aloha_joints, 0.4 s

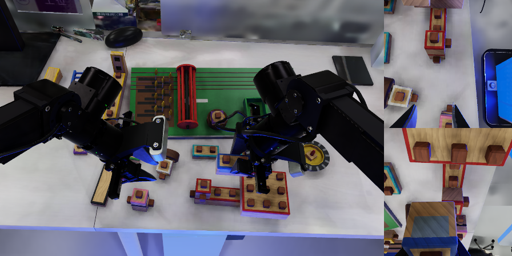R joints 25 102 90 -64 -20 115, 321 -84 140, 2 39 -92, -100 -4 -4, 31. L joints -24 92 73 -49 35 58, 290 71 137, 1 -64 -77, -100 -3 1, 30. Camera -1 -2 701, 57 1 -82, 8 -100 4
[-0.414, 1.610, 1.272, -0.856, 0.604, 1.017, 0.34, 0.434, 1.786, 1.573, -1.123, -0.341, 2.003, 0.35]

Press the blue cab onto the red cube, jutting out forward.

[-0.316, 1.492, 1.176, -0.939, 0.685, 1.148, 0.35, 0.620, 1.884, 1.651, -1.079, -0.284, 2.231, 0.00]
